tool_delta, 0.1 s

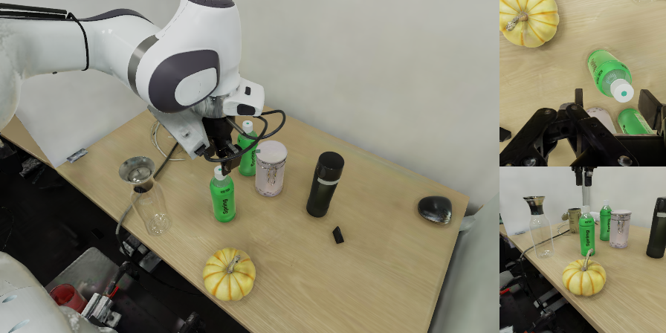R -71 492 443, -5 100 3, -63 -5 77, 58. Camera 779, 0 75 66, 100 0 0

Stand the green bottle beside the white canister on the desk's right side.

R483522525505498501499
